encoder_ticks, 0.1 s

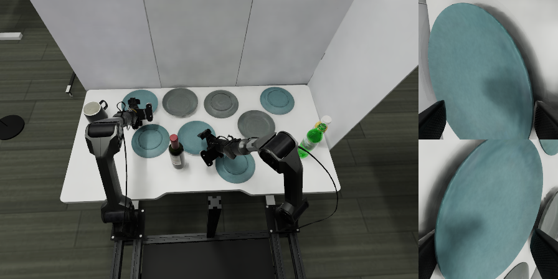R joints 43 117 -51 0 -16 -93, 337 1 41, 51 49 -71, 51 49 71, 81. L joints 2 123 -69 0 -4 90, 519 326 40, 68 3 -73, -73 -2 -68, 76. Camera -197 16 1032, 49 -3 -87, -3 -100 2
2535,3380,1473,2043,1866,993,81,2070,3444,1258,2044,2001,3072,76

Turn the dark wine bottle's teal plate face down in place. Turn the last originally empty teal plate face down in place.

2533,3392,1453,2049,1878,987,78,2069,3452,1236,2067,2008,3049,75
